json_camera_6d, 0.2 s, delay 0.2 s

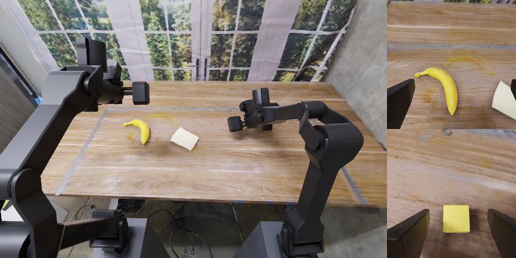R 226 -25 832, -12 7 99, 98 -17 13, 52. L -214 -104 583, 4 -11 99, 100 -1 -4, 86. Camera 626, -2 -68 -73
{"right": {"position": [0.226, -0.025, 0.832], "rotation": [-0.176, -0.983, 0.052, 0.977, -0.168, 0.133], "gripper": 0.052}, "left": {"position": [-0.214, -0.104, 0.583], "rotation": [-0.013, -0.994, -0.111, 0.999, -0.008, -0.039], "gripper": 0.086}}

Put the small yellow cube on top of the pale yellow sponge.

{"right": {"position": [0.226, -0.017, 0.847], "rotation": [-0.167, -0.984, 0.055, 0.978, -0.159, 0.133], "gripper": 0.012}, "left": {"position": [-0.214, -0.104, 0.583], "rotation": [-0.013, -0.994, -0.111, 0.999, -0.008, -0.039], "gripper": 0.086}}
